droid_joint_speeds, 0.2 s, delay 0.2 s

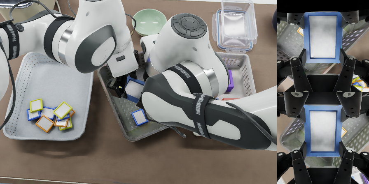R joints 15 -1 28 -127 11 138 -32, 401 11 133, 8 23 -97, 93 -36 0, 66. L joints -36 -2 -4 -124 -11 124 81, 422 64 137, -6 -16 -99, -93 36 0, 66. Camera 11 -2 858, 48 4 -88, 8 -100 -1

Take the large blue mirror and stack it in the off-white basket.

[0.00, 0.00, 0.00, 0.00, 0.00, 0.01, 0.00, 0.42, 0.00, 0.00, 0.00, 0.00, 0.00, 0.00, 0.00, 0.00]
